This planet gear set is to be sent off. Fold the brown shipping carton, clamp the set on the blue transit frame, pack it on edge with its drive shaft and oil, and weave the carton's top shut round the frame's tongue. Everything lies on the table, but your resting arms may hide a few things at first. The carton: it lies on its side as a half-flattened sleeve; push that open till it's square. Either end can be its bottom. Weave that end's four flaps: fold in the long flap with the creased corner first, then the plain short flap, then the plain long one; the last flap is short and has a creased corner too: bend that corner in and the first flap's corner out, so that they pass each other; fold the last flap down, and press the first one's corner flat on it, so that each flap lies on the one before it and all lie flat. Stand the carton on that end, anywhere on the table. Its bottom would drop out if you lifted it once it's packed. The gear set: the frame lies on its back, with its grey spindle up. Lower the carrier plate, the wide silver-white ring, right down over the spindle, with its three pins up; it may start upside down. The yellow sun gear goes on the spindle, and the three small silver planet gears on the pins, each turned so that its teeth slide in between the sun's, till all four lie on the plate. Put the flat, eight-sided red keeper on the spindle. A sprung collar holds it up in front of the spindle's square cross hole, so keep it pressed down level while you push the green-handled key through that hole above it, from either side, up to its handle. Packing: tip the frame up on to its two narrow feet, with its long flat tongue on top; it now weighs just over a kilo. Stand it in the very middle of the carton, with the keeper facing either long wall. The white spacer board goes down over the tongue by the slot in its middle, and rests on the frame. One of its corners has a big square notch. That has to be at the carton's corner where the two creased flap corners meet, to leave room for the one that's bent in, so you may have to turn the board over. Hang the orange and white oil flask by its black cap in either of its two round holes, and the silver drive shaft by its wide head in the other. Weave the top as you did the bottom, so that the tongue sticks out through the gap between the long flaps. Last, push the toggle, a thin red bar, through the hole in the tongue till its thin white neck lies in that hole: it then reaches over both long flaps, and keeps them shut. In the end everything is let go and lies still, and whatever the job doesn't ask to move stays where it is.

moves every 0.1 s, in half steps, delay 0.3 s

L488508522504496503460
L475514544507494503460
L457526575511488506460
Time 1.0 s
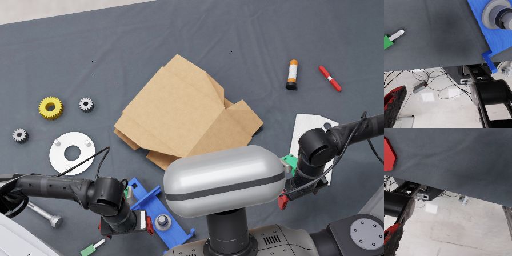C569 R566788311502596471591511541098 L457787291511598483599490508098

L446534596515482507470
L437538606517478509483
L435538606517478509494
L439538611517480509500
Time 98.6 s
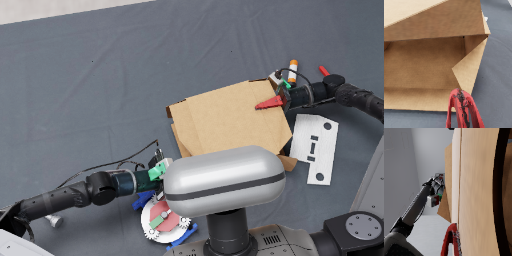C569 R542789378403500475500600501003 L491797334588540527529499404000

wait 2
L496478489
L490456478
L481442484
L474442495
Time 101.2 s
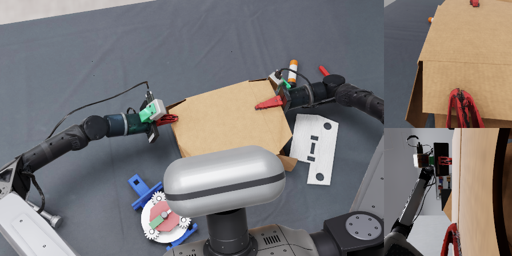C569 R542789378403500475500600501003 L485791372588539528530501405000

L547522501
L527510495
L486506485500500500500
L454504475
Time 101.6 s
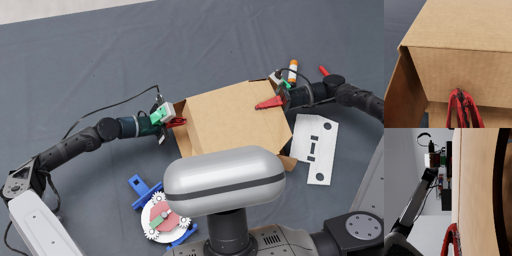C569 R542789378403500475500600501003 L492801374588539528530499405000

L420506479498496500500
L390508492498488502500
L392508514498486502500
L403508531498488502500
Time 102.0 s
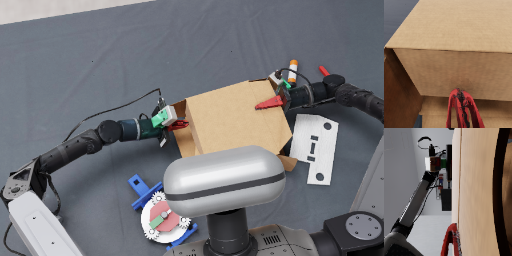C569 R542789378403500475500600501003 L488800371588538527529500404000

L434506551500488502500
L461502558500490502500
L494500564500492500500
L516502566502494498500
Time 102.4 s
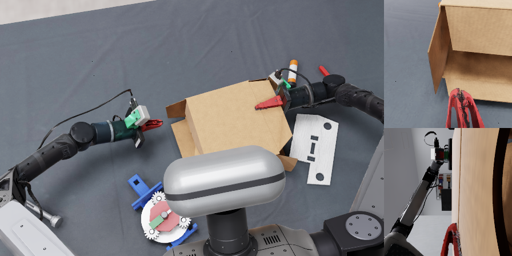C569 R542789378403500475500600501003 L470802376585539535538499408000

L545504565500496498500
L563506565498494498500
L563504542
L554502518
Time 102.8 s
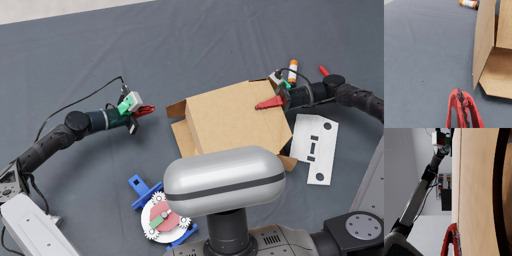C569 R542789378403500475500600501003 L467804387582540540544500410000

L534502480
L519504453
L515506432
L506512426
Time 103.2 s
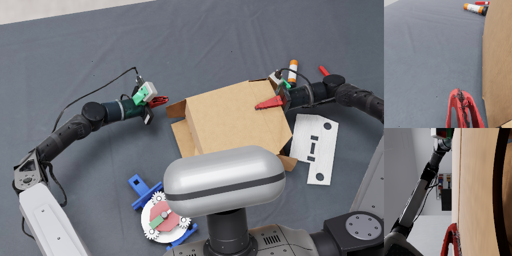C569 R542789378403500475500600501003 L478804393582539541545499411000

L521510433
L535510441
L555506457
L571504470
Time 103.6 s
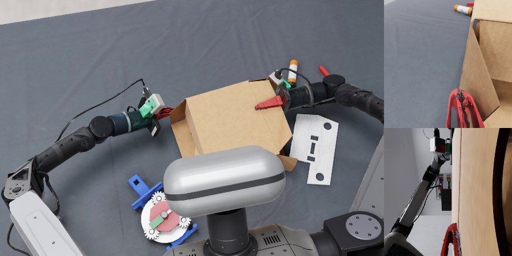C569 R542789378403500475500600501003 L482804382582539543547499412000

L550502483
L533500488502506498500
L516502491
L512502492
